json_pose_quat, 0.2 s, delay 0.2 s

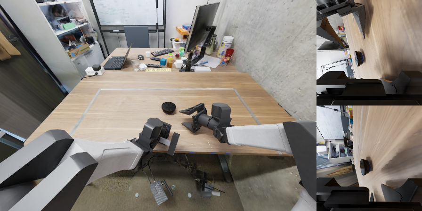R 456 -89 56, 72 53 -45, -37 -26 -89, 74. L 427 55 40, 77 -35 -54, -49 22 -84, 55. Camera 98 28 532, 69 2 -73, 2 -100 -1
{"right": {"position": [0.456, -0.089, 0.056], "rotation": [0.468, -0.759, 0.389, -0.231], "gripper": 0.074}, "left": {"position": [0.427, 0.055, 0.040], "rotation": [0.260, -0.477, 0.737, -0.403], "gripper": 0.055}}

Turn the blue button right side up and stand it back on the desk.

{"right": {"position": [0.485, -0.074, 0.056], "rotation": [0.479, -0.750, 0.386, -0.244]}, "left": {"position": [0.391, 0.086, 0.113], "rotation": [0.263, -0.506, 0.690, -0.446], "gripper": 0.056}}
